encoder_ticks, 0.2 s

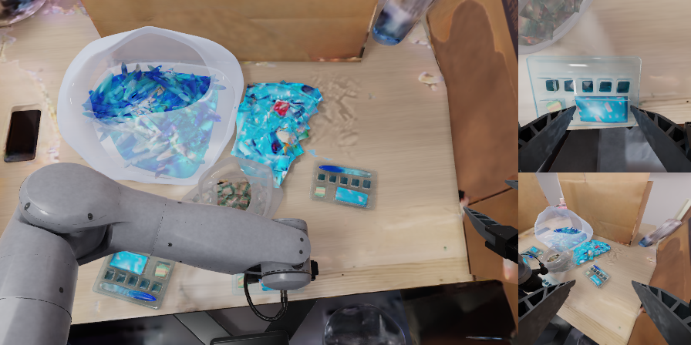R joints 13 57 -8 -129 53 31 50, 251 -394 330, 74 31 -59, 40 -92 2, 82. L joints 20 -86 24 -99 -158 -9 69, 208 -87 25, 0 0 -100, -6 -100 0, 82. Camera 94 -31 848, 41 -4 -91, -10 -99 0
2199,2693,1954,581,2651,2405,2621,82,2279,1068,2319,924,251,1942,2837,82

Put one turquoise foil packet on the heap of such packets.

2199,2693,1954,581,2651,2405,2621,82,2282,1067,2323,926,254,1943,2835,83
